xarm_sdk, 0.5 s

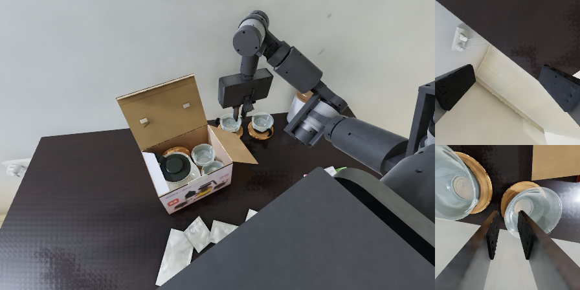R 509 -399 71, 2 4 -100, 22 97 5, 22. L 527 380 180, 22 0 -98, -97 -14 -21, 86. Base. Head -35 55. Camera 137 -47 601, 48 -33 -81, -57 -82 0
right.set_servo_cartesian([508.9, -399.4, 71.1, 177.3, 0.4, 167.0])
right.set_gripper_position(219)
left.set_servo_cartesian([527.2, 379.8, 179.7, -167.6, -1.9, -81.9])
left.set_gripper_position(849)
base.move(0.0, 0.0, 0.0)
head.move(-34.9, 54.5)

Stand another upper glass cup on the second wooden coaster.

right.set_servo_cartesian([456.6, -423.3, 124.3, 175.7, 5.7, 167.4])
right.set_gripper_position(690)
left.set_servo_cartesian([527.4, 379.9, 179.8, -167.6, -1.9, -81.9])
left.set_gripper_position(850)
base.move(0.0, 0.0, 0.1)
